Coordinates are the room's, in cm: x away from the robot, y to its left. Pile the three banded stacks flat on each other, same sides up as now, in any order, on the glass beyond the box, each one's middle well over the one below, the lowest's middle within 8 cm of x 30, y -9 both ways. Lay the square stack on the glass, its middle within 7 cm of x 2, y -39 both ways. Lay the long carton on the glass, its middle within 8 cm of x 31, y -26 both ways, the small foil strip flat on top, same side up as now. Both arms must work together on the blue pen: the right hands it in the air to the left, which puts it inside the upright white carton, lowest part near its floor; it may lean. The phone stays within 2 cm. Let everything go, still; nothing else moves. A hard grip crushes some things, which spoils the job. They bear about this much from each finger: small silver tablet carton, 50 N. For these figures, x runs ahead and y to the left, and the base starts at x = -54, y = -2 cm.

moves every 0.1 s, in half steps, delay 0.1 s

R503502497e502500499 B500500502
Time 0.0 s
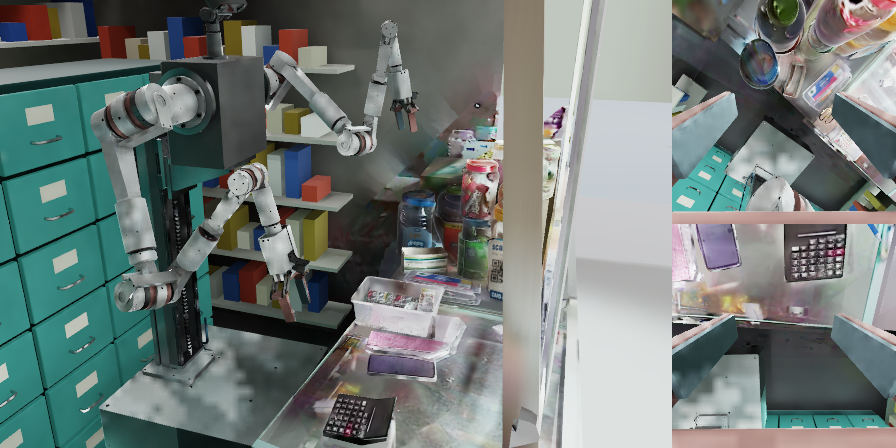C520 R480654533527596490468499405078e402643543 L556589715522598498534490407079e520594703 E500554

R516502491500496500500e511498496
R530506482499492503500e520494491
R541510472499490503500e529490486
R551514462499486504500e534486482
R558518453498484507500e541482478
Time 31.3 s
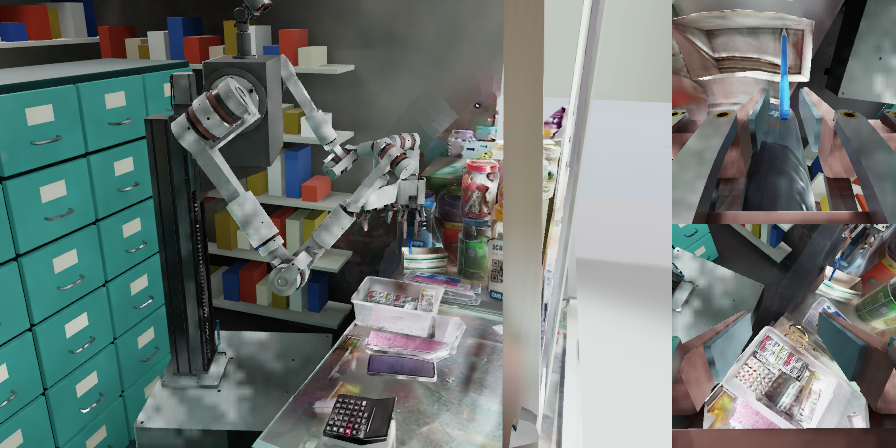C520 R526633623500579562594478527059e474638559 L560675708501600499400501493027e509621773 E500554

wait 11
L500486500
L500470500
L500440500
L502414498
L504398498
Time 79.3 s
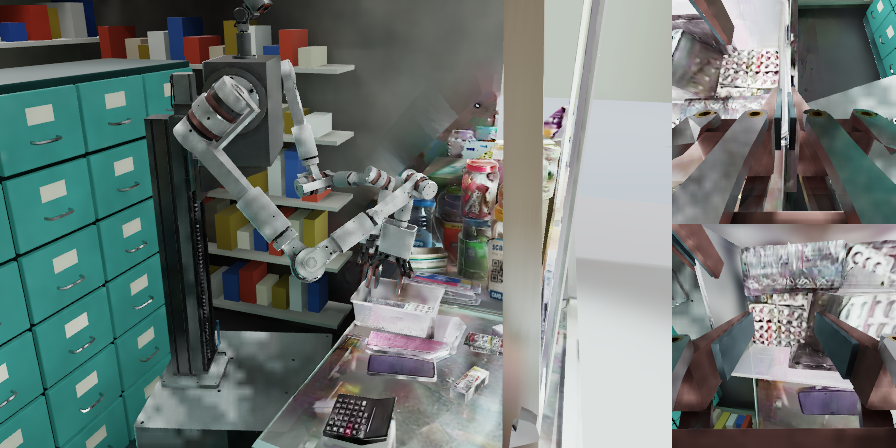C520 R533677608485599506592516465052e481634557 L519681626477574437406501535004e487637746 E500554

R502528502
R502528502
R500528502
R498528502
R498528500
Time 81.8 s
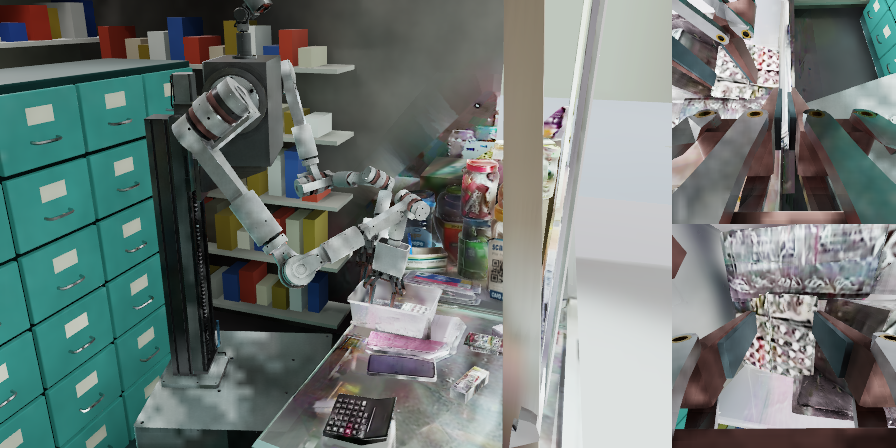C520 R529689609484599506592517464050e475638557 L517681626476574437407501537004e487637746 E500554

R482470509502498506500
R480470509502500506500
R478472511
R474474511502498504500
R472476511
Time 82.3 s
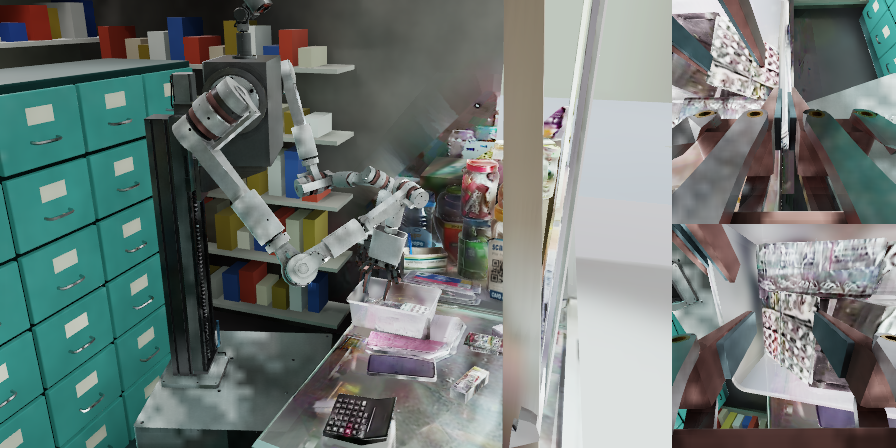C520 R524681611481598508591520465051e476638559 L517681626476574438407501537004e487637746 E500554

R471480513
R472484511
R472488511
R476492509
R476496509
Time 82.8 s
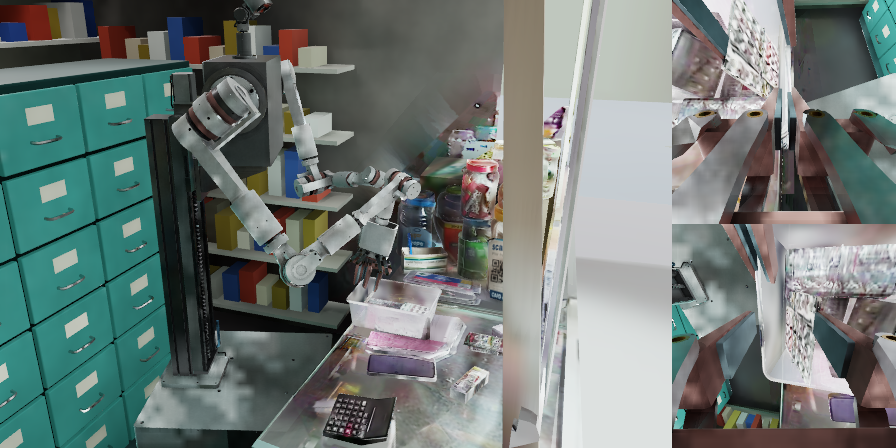C520 R518676614480598508591521466051e475639560 L517681626476574438407501537004e487637746 E500554

R474498509
R478498509
R478498509
R478500507
R480500507
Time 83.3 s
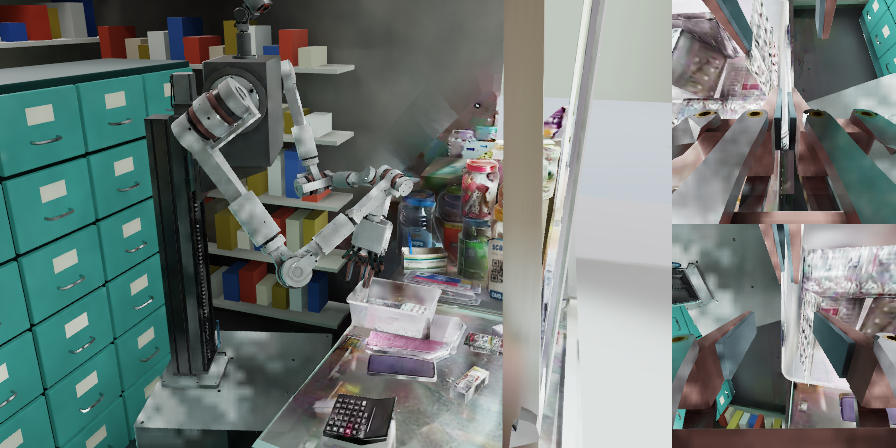C520 R513674616480598508591522465051e472640562 L517681626476574438407501537004e487637746 E500554

R486500505
R486502505
R486500505
R488500505
R492502504
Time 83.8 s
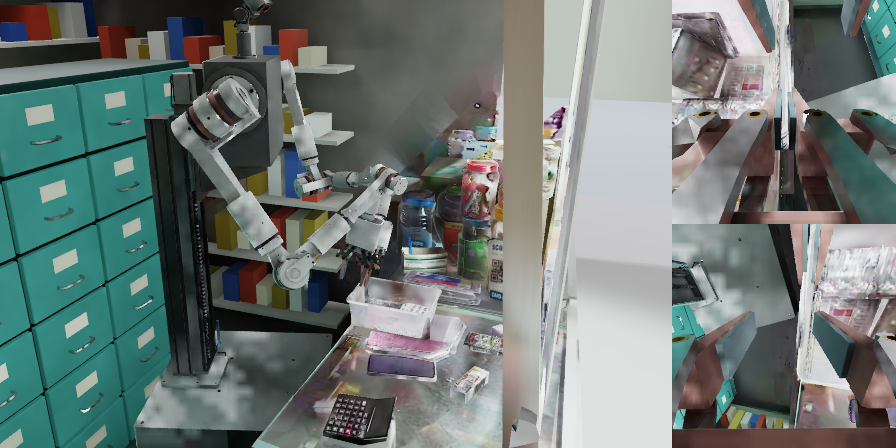C520 R509674618479597509591522466051e470641563 L517681626476574438407501537004e487637746 E500554

R496494502500500498500
R496486500498500496500
R500478500496500492500
R504472500495500488500
R502482500498500492500
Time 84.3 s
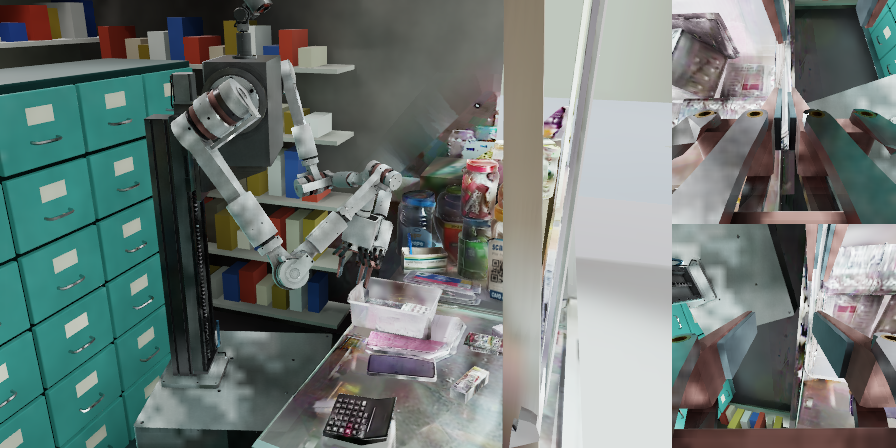C520 R507671618482598506592519465050e470641563 L517681625476574437407501536004e487637745 E500554

R500496500
hold
hold
R508500490498500492495 L500500500500500500506
R513502479495502484495
R511504476493504484492
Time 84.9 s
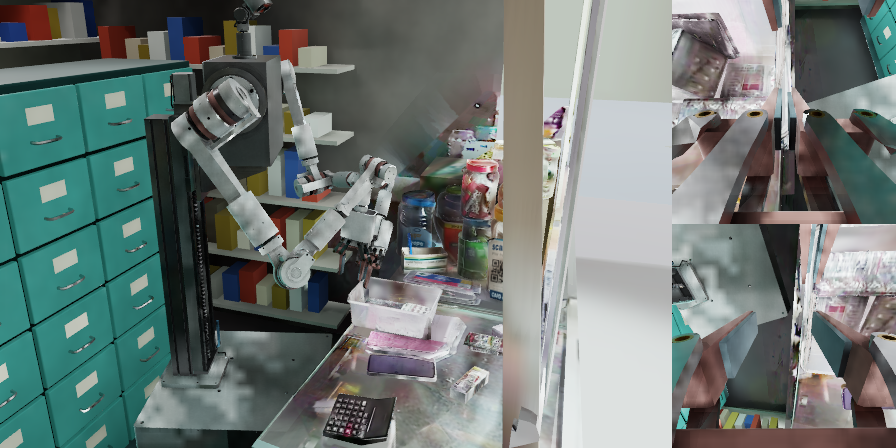C520 R509670617489599505593512465048e470641562 L517681625476574437407501536004e487637745 E500554

R511504476493504486492
R513504475493504484492
R511504478493502484492
R505512486496500490492
R502518492498500496493
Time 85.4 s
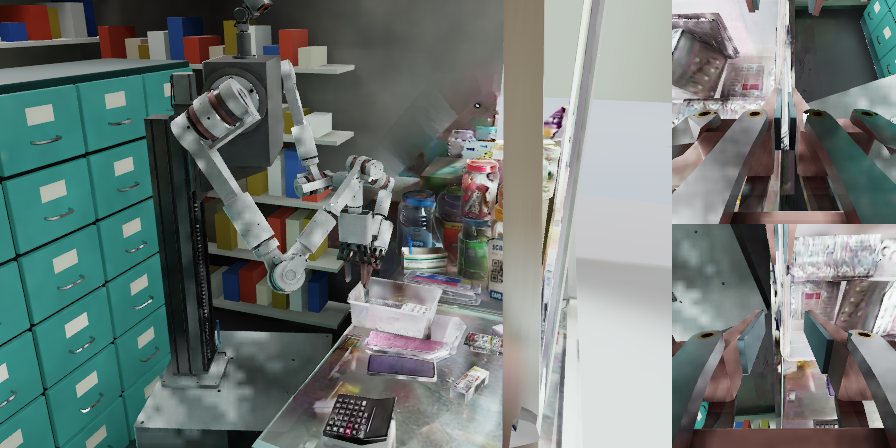C520 R512671611503600499592497462034e468641556 L517681625476574437407501536004e487637745 E500554

R500520496498500498492
R502520498500500500494
R502514500500500502492
R502508498500500504493
R506502498502500506492
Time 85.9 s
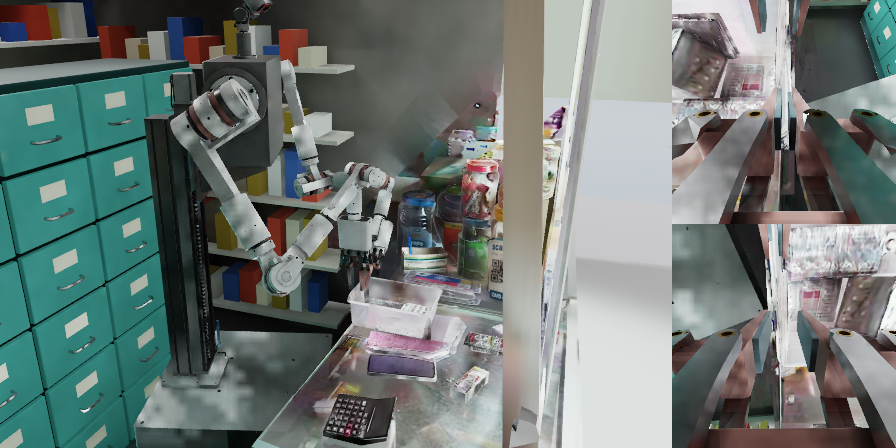C520 R513675610504600498592496461022e465642554 L517681625476574437407501536004e487637745 E500554

R510500496504500508493
R514500493507500512495
R516502493507500516500
R516502493507500516500
R514502495505500514500
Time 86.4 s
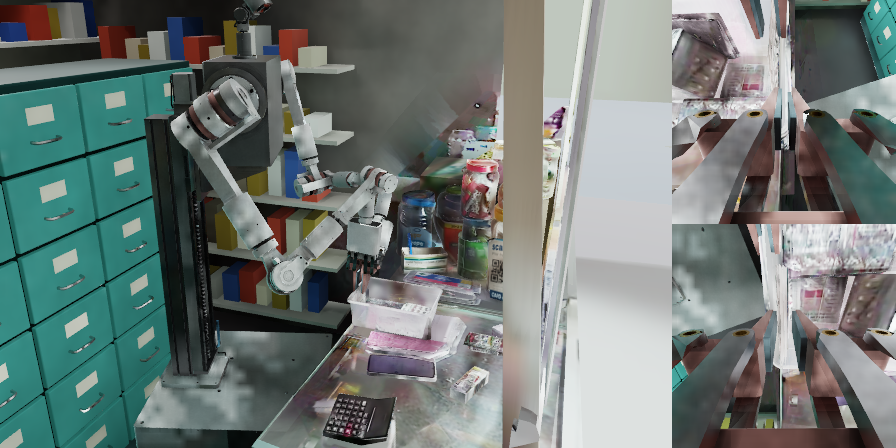C520 R515676609493600503592508462014e468641554 L517681625476574437407501536004e487637745 E500554

R510508496504500510500
R506514500504500508500
R500518500
R498518500
R498512498500500502495
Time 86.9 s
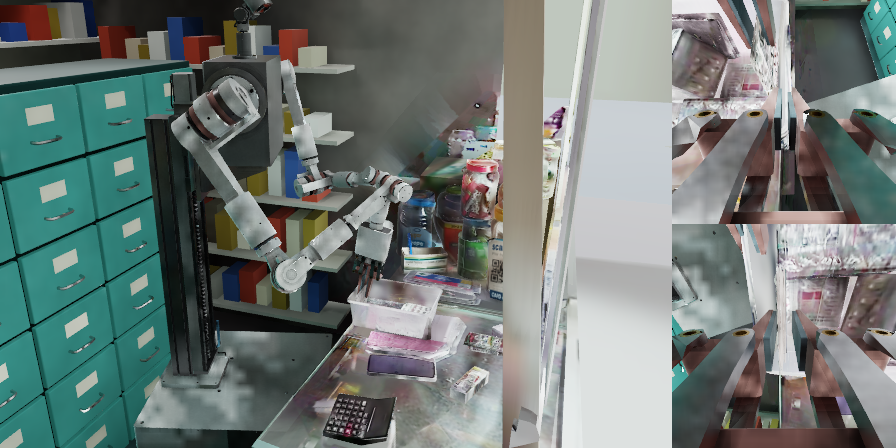C520 R517678609486599506591516462014e470640555 L518681625476574437407501536004e487637745 E500554

R498504500500500502495
R500500500500500500495
hold
hold
hold
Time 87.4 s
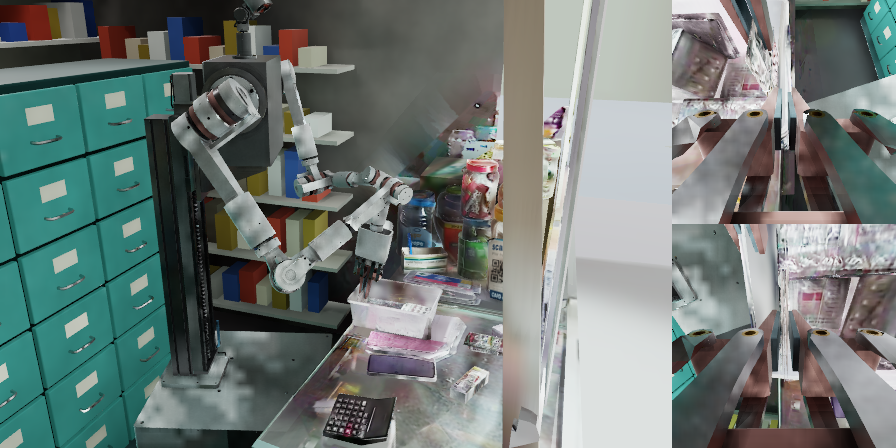C520 R517679608485599506591516462007e470640555 L518681625476574437407501536004e487637745 E500554

hold
R500492500 L500500500500500500516
R500484500 L500500500500500500516
R500458500 L502480504500500500516
R502434500 L502460508500500500506
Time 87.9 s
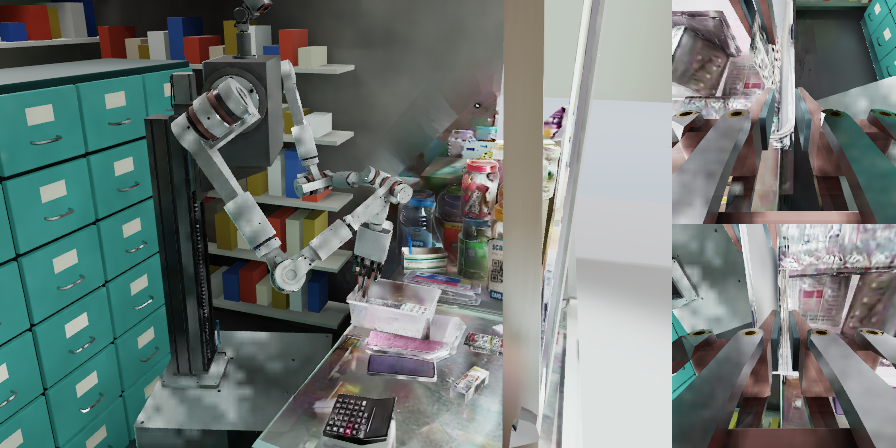C520 R516677608484599506591517462007e471639555 L518680626476574437406499535019e487637746 E500554

R506408502 L503428520
R506394502 L503408534
R504392492 L502402546
R497394480 L498404554e530486537
R491400468 L494404556e532484537
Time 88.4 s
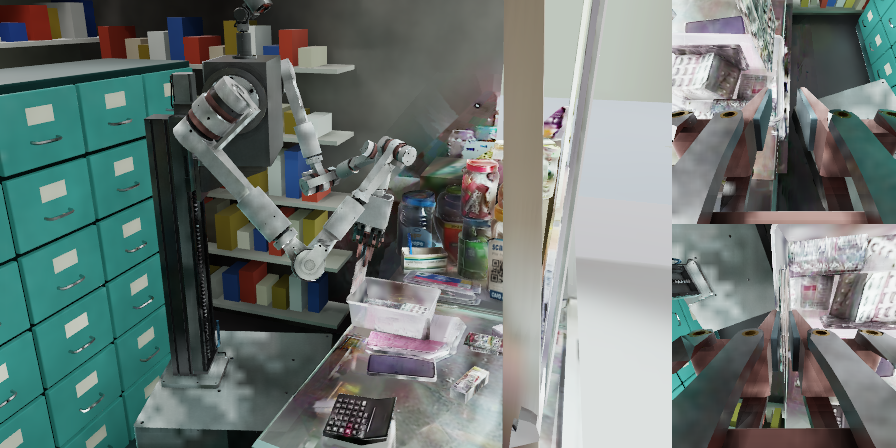C520 R516652606484599505591517462007e483634560 L518660634476574437406499535023e491635750 E500554

R486406459 L492406556
R493448474 L495446532
R502486496 L500486508
hold
hold
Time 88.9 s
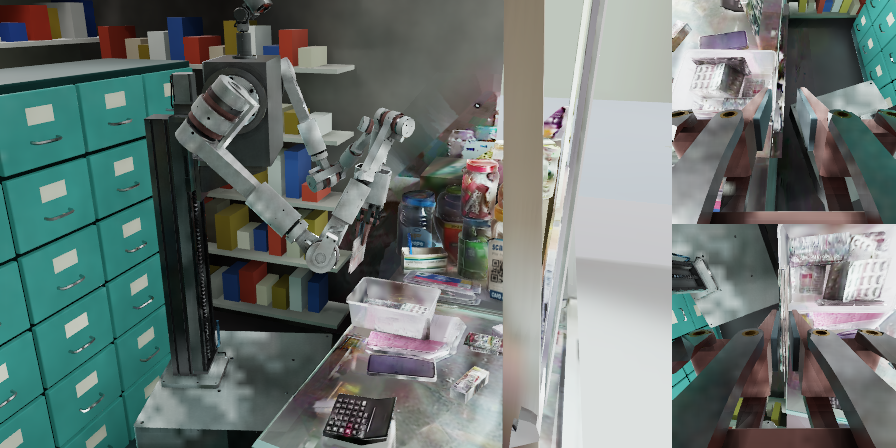C520 R514637600485599506591516462007e491629561 L517645643477574437406500535023e496632755 E500554

hold
R502500502502502500500e498502500
R502502506506504502500e492506502
R502504510514510503500e484512507
R503506514522516505500e472520509
R505506516526520505500e464524512
R509508514530526507500e459528514
R510510508534532511500e451532514
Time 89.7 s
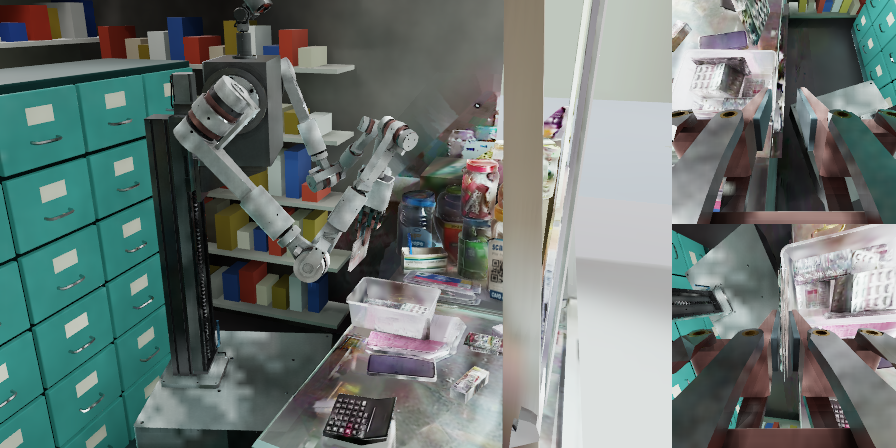C520 R516638603484596525585526454007e484633563 L517645643477574437406500535023e496632755 E500554

R512514499538538510500e443534514
R516516491540542510500e435534515
R515522477539546514500e433532515
R514530461539550516500e429530515
R512538445537554516500e423528515
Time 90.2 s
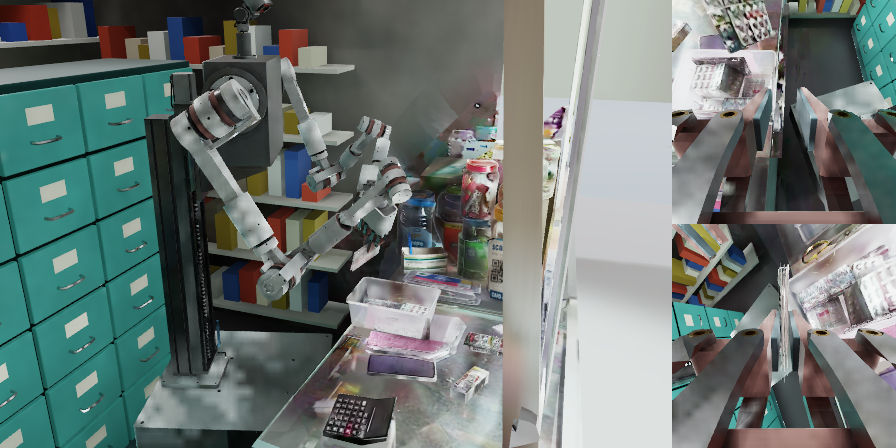C520 R520642600493579561560552440007e469641567 L517645643477574437406500535023e496632755 E500554

R503546432535558517500e419526515
R494554416531560517500e416522514
R484562403529560519500e416518512
R471568393525560519500e418514509
R457574388521560519500e418510509
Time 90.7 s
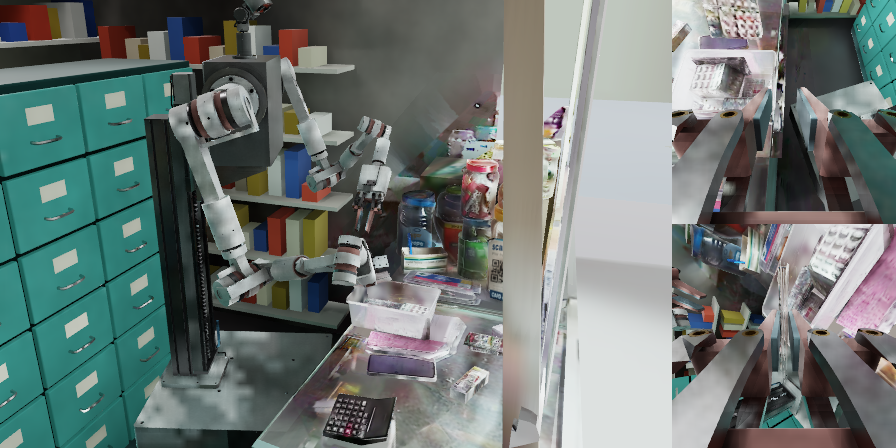C520 R520655579521559578516576438007e448647570 L517645643477574437406500535023e496632755 E500554

R445574386517558519500e420508507
R433572389513554519500e426504505
R425568393511550518500e432502505
R422560405509544516500e438500505
R425550419505538514500e448498504
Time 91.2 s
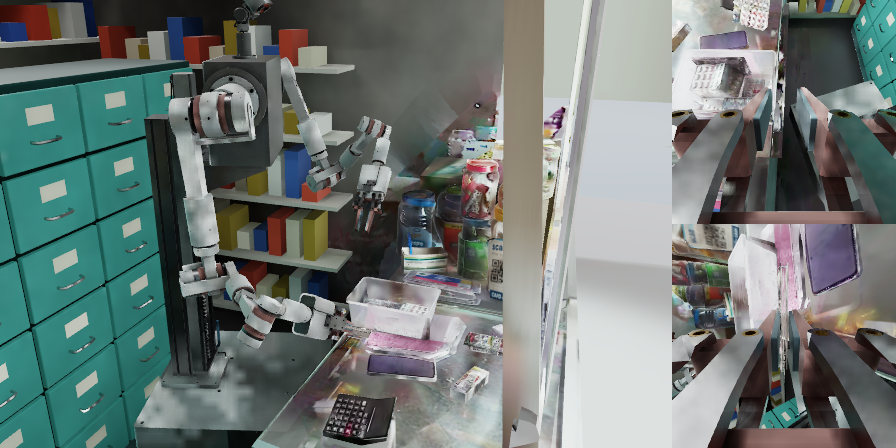C520 R505673550549555567475583450007e429648572 L517645643477574437406500535023e496632755 E500554

R435540433502530510500e458498504
R450528452502522508500e470498501
R471516471502512506500e482498501
R490506488e494500500
R498502496
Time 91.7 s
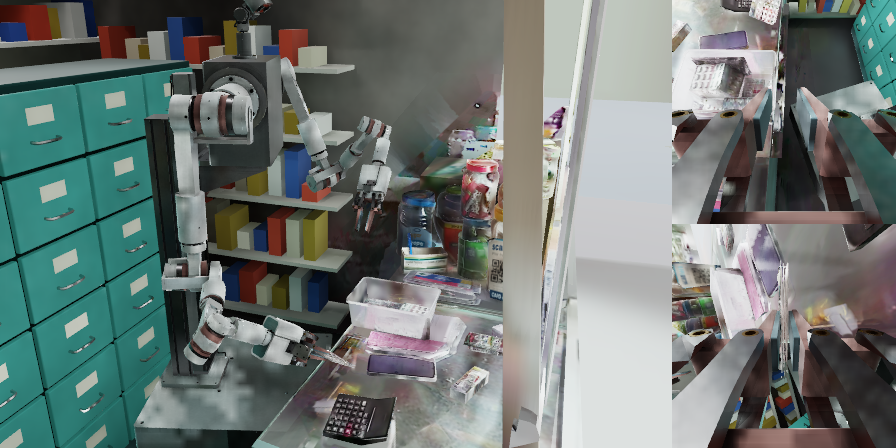C520 R492681538558557558460582460007e421648573 L517645643477574437406500535023e496632755 E500554

hold
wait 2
R500512500498502500500
R502524502
R500528502
R500528500
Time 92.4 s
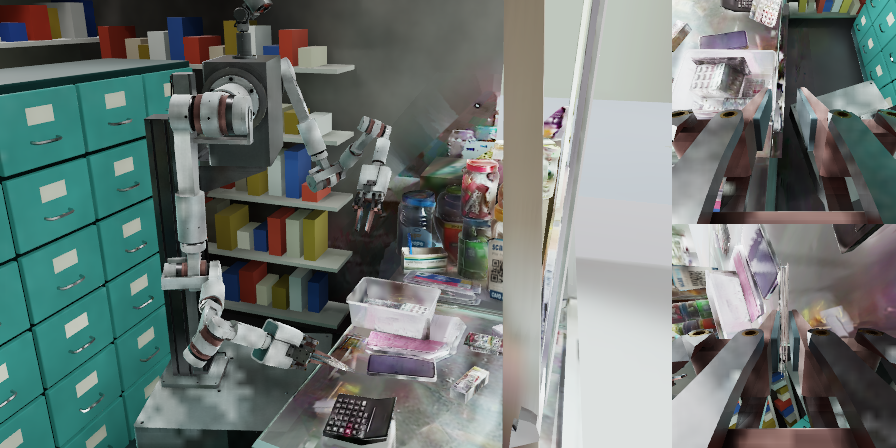C520 R492684537559558557459582459007e420648574 L517645643477574437406500535023e496632755 E500554

R498522500
R500516502
R500512500
R500508500
R498502500500500498505
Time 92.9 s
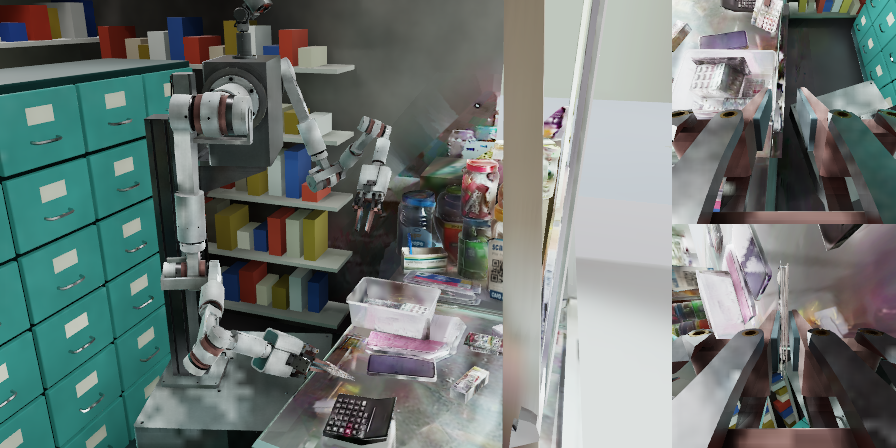C520 R492689537559558557459582460007e420647574 L517645643477574437406500535023e496632755 E500554

R498500500500500498505
R496504496500500500514
R494508494500500500511
R492510492500502500513
R492512492500502500508
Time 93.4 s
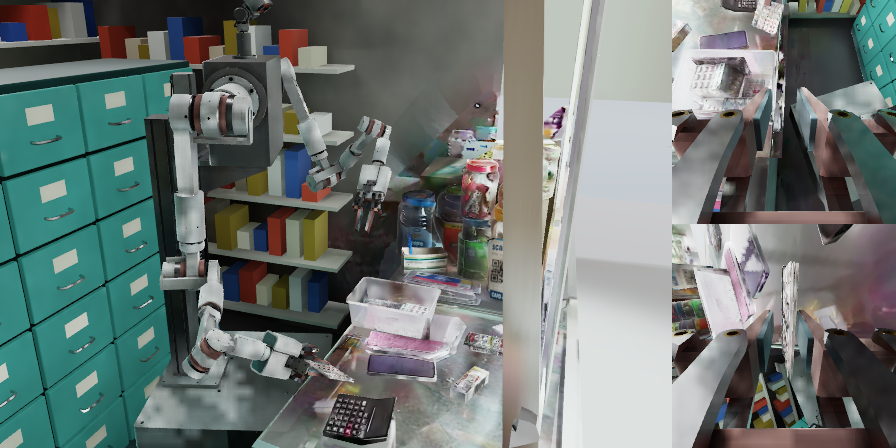C520 R492690537559557557459582460021e419647574 L517645643477574437406500535023e496632755 E500554

R492512492500500500507
R492512492
R487508487
R481504481
R487502487
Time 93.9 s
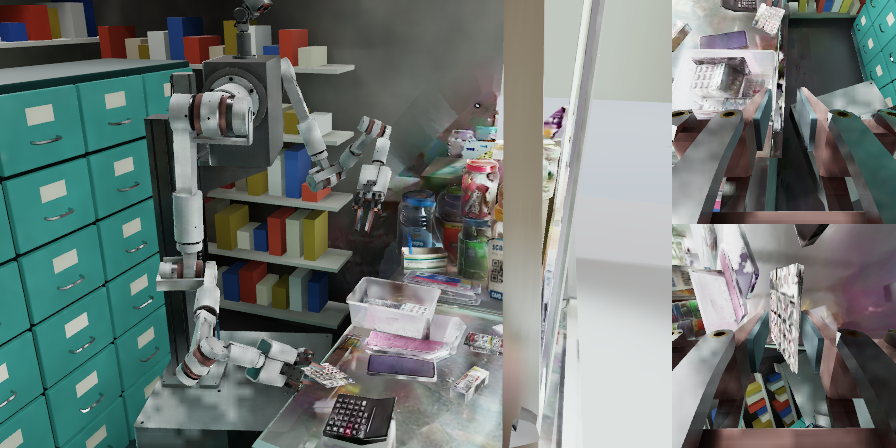C520 R489693534559557557459582460028e418647572 L517645643477574437406500535023e496632755 E500554

R487500487
R481500483
R485500485
R490484488500500500507
R492466490500500500507
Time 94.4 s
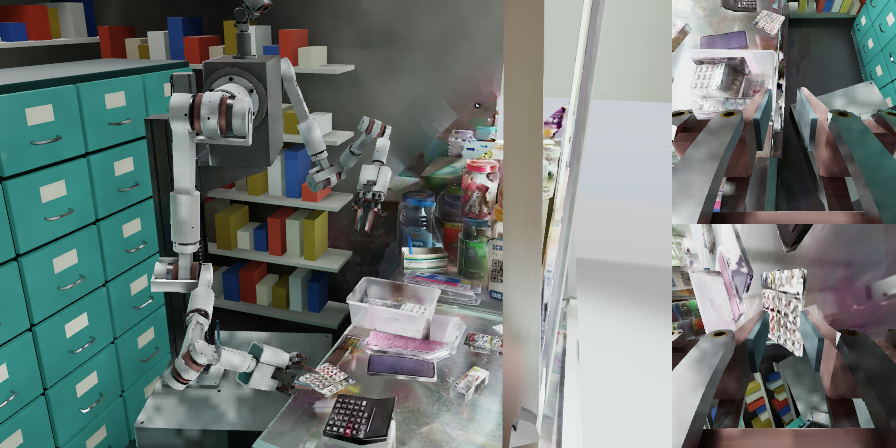C520 R485692531559557557459582460029e416647569 L517645643477574437406500535023e496632755 E500554

R496432496500500500517
R502404502498500500514
R512394507498500500519
R519392513498500500512
R521392515498500498507
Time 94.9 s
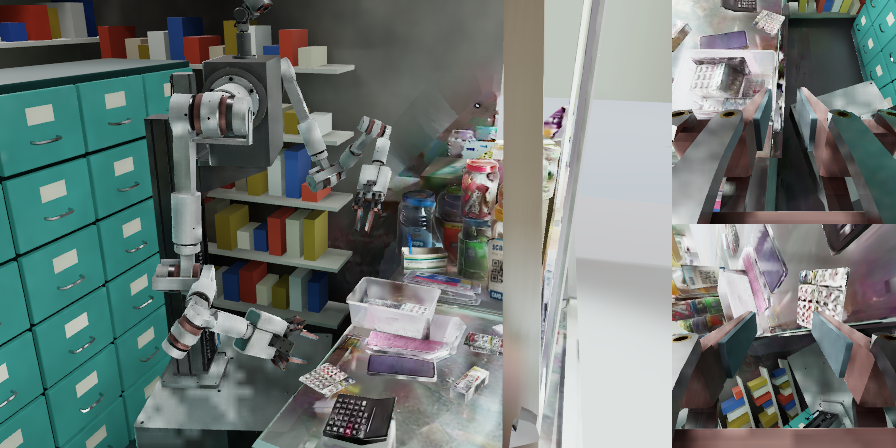C520 R485671532558558558458582460053e419647566 L517645643477574437406500535023e496632755 E500554

R519394513
R521406513
R521416515
R512452507
R506488500
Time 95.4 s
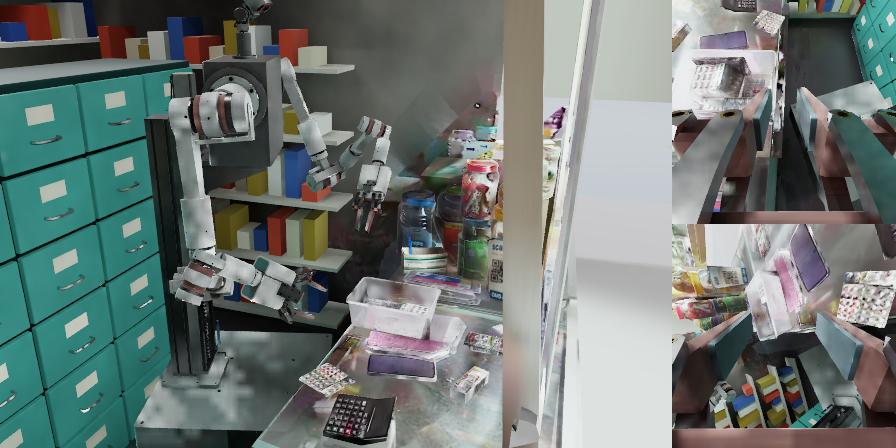C520 R490646536559557557459582460056e430647561 L517645643477574437406500535023e496632755 E500554

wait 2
R502500502e502500500
R510506512500498504500e506500502
R523512525502494508500e510500506
R536516539502490510500e514502509
R544520550503488512500e521502513
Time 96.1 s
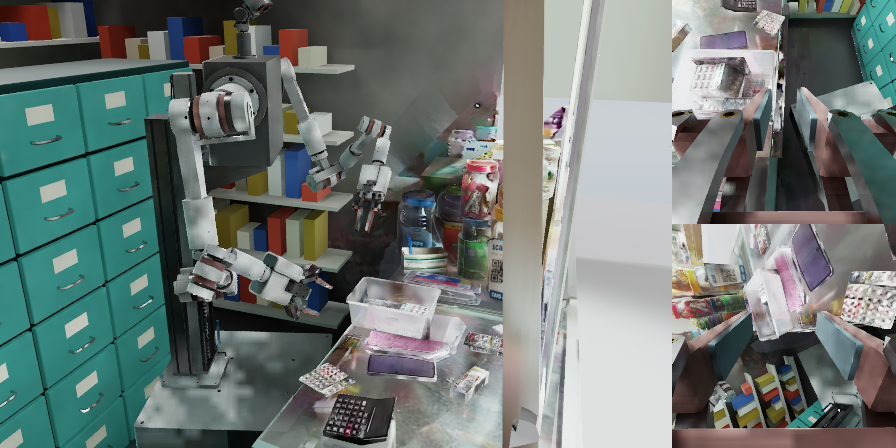C520 R493647539555560559457580459056e433647561 L517645643477574437406500535023e496632755 E500554

R549522564501486514500e525502517
R553526576499482516500e527502521
R556528584497480518500e529502521
R556528592493480518500e531500523
R554528598489480518500e531500525
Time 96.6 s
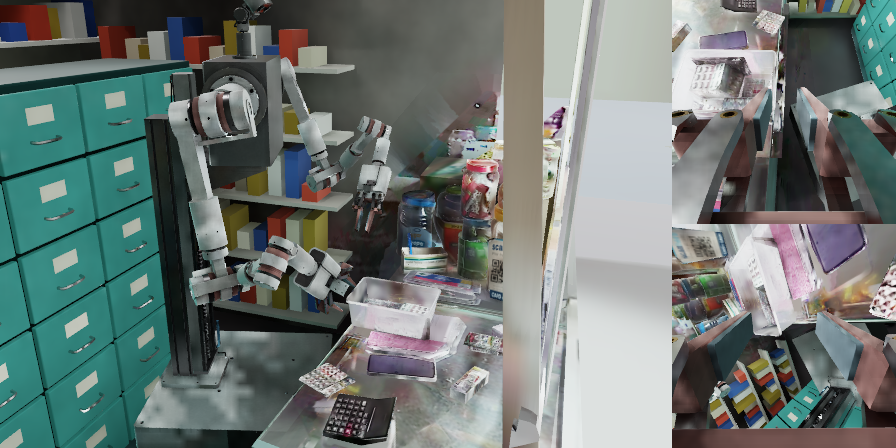C520 R506654557536568564451572451056e439648566 L517645643477574437406500535023e496632755 E500554

R548528604487478519500e531500525
R544528604483478517500e533498525
R538528602479478515500e531498525
R532526601474478511500e529498525
R528526595472480507500e529498523
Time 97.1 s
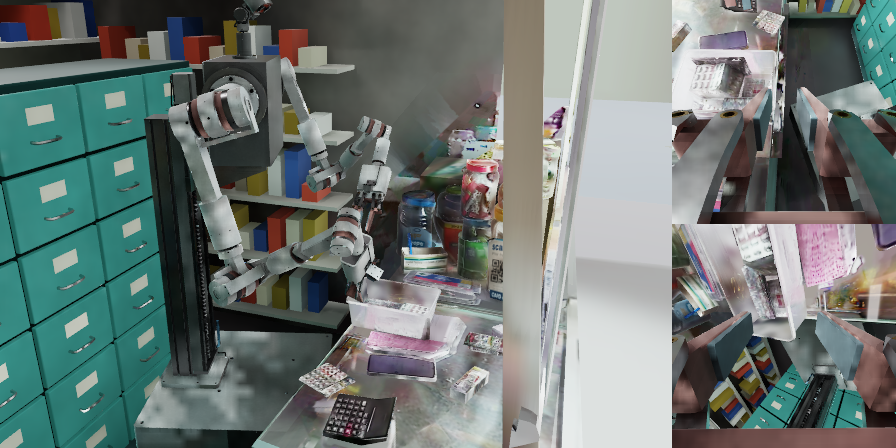C520 R518663583512582557452555432056e447647572 L517645643477574437406500535023e496632755 E500554

R526524589472482505500e527496521
R521522581472482503500e527496519
R517518573472484499500e527496517
R515516565472486497500e523496515
R512514556474486495500e521496513
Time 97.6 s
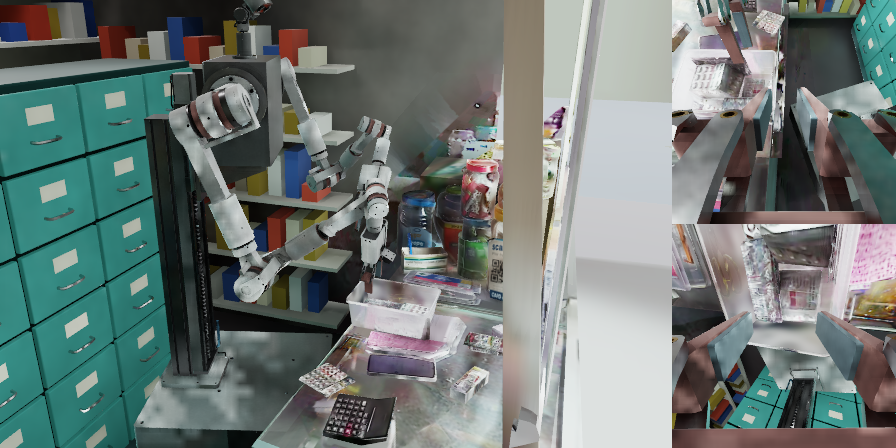C520 R524669604502594534462533414056e454647577 L517645643477574437406500535023e496632755 E500554

R510510548476488493500e518496511
R510508538480492493500e516496509
R507506530484492495500e512498507
R505504522488494497500e510498506
R505502514494496496500e506498504
